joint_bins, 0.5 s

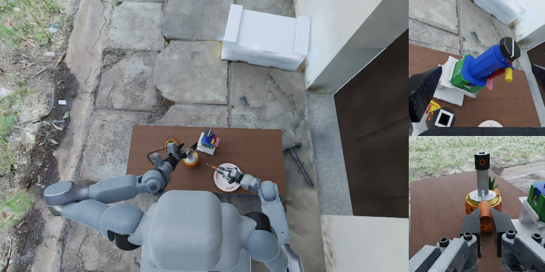R joints 83 -59 -145 111 14 9 -57, 283 -88 317, 40 88 -25, 91 -40 4, 12. L joints 26 -22 49 -141 -98 -17 -41, 390 50 423, 74 -47 -48, -11 -79 60, 92. Camera 70 -38 1529, 31 1 -95, 3 -100 0

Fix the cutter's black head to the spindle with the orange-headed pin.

128 128 128 128 128 128 127 0 117 68 144 145 178 182 56 232
